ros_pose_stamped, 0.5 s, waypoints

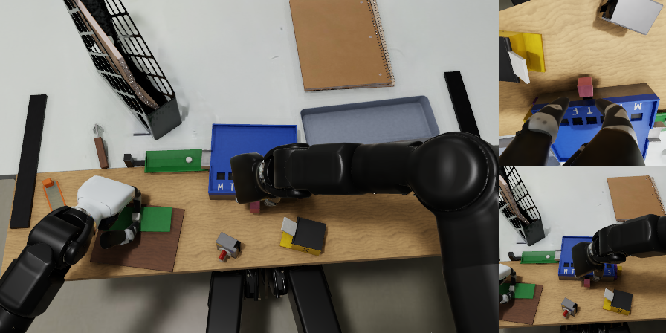R 439 36 59, 17 -8 -98, 18 98 -5, 28, tips 8 48 210, 14 91 203, -3 54 137, -25 64 135, -47 75 135. L 421 269 22, -2 -43 -90, 100 -7 1, 18, tips 8 56 192, 17 128 184, 25 88 133, 47 95 126, 69 106 120. Camera 119 51 891, 42 0 -91, -1 -100 0
right_pose: {position: {x: 0.4390, y: 0.0360, z: 0.0587}, orientation: {x: 0.089, y: 0.991, z: -0.034, w: 0.089}}
right_gripper: {position: 0.0282}
right_thumb: {thumb_x: 0.0076, thumb_y: 0.0478, thumb_z: 0.2104}
right_index: {index_x: 0.0136, index_y: 0.0912, index_z: 0.2028}
right_middle: {middle_x: -0.0026, middle_y: 0.0545, middle_z: 0.1374}
right_ring: {ring_x: -0.0254, ring_y: 0.0636, ring_z: 0.1354}
right_little: {little_x: -0.0474, little_y: 0.0748, little_z: 0.1352}
left_pose: {position: {x: 0.4206, y: 0.2690, z: 0.0216}, orientation: {x: 0.713, y: 0.666, z: -0.158, w: 0.151}}
left_gripper: {position: 0.0181}
left_thumb: {thumb_x: 0.0083, thumb_y: 0.0564, thumb_z: 0.1924}
left_index: {index_x: 0.0167, index_y: 0.1280, index_z: 0.1840}
left_middle: {middle_x: 0.0252, middle_y: 0.0883, middle_z: 0.1333}
left_ring: {ring_x: 0.0470, ring_y: 0.0951, ring_z: 0.1258}
left_little: {little_x: 0.0688, little_y: 0.1064, little_z: 0.1201}

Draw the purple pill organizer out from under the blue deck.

right_pose: {position: {x: 0.4562, y: 0.0030, z: 0.0612}, orientation: {x: 0.277, y: 0.959, z: -0.030, w: 0.055}}
right_gripper: {position: 0.0353}
right_index: {index_x: 0.0136, index_y: 0.0910, index_z: 0.2028}
left_pose: {position: {x: 0.4209, y: 0.2697, z: 0.0214}, orientation: {x: 0.713, y: 0.667, z: -0.156, w: 0.150}}
left_gripper: {position: 0.0000}
left_thumb: {thumb_x: 0.0086, thumb_y: 0.0586, thumb_z: 0.1930}
left_index: {index_x: 0.0167, index_y: 0.1268, index_z: 0.1837}
